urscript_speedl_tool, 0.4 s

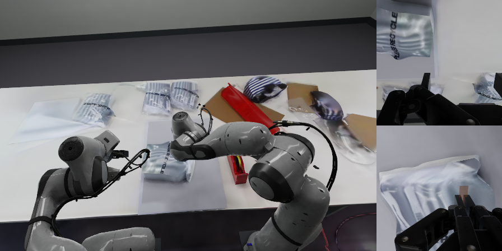R -52 957 555, 1 100 -1, -39 -1 -92, 8. L -355 739 441, -6 89 46, -100 -3 -6, 89. Camera 1123, -2 77 64, 100 3 0

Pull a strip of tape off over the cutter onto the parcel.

speedl(in_tool([-0.104, 0.000, 0.010, 0.03, -0.02, -0.30]), a=5) # right
rq_move(254) # right
speedl(in_tool([0.000, 0.000, 0.000, 0.00, 0.00, 0.00]), a=5) # left
rq_move(0) # left
